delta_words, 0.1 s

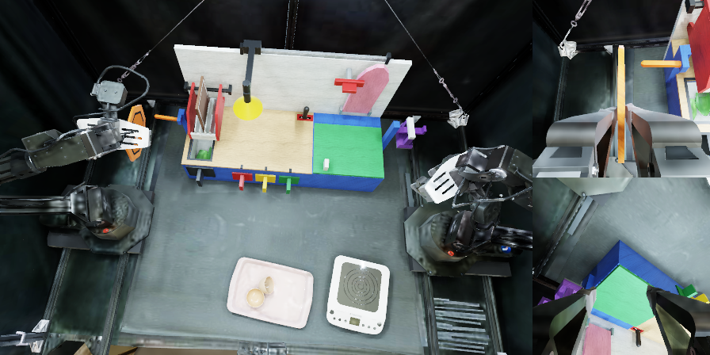R 379 730 292, -14 97 21, -82 1 -58, 49. L -333 730 421, -5 78 62, 99 12 -8, 6. Camera 990, 1 93 38, 100 -1 0

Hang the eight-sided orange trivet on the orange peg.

R right 0 tipaway 0 open 1 L right 2 down 5 away 45 tipaway 1 tipleft 1 close 6
